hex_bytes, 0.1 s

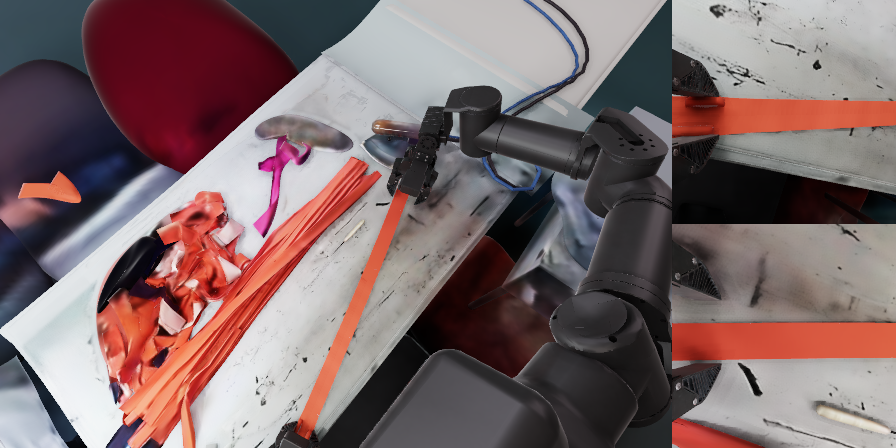R 177 904 445, -7 98 -16, -92 -1 39, 59. L -70 901 -109, 21 86 46, 91 1 -42, 36. Camera 917, 0 93 37, 100 0 0

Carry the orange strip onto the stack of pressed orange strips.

7FB7FC810800800800717800800800800800800C8B
